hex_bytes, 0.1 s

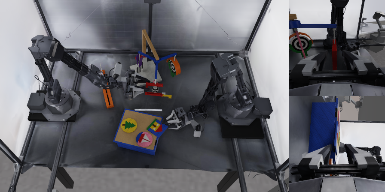R 98 1118 608, -93 9 -35, -8 -100 -5, 35. L 17 977 740, 100 0 -7, -7 0 -100, 40. Camera 1206, 0 82 57, 100 0 0

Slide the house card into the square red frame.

7FF7FC80280080080068B8008008008008008004A8
